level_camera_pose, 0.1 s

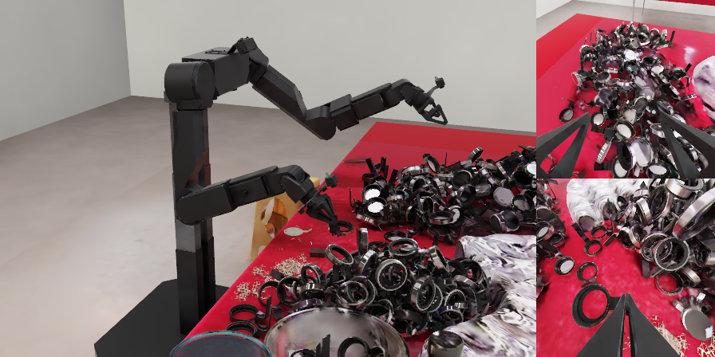R 184 694 1552, 69 67 -28, -45 9 -89, 4. L 610 523 2062, 79 62 -1, -2 1 -100, 99. Base. Camera 835, 0 34 94, 100 0 0
R546674638569567472455509411004 L652631765579562499498501400099 B500500500

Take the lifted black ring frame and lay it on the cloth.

R550668642573566482468510406000 L652631765579562499498501400100
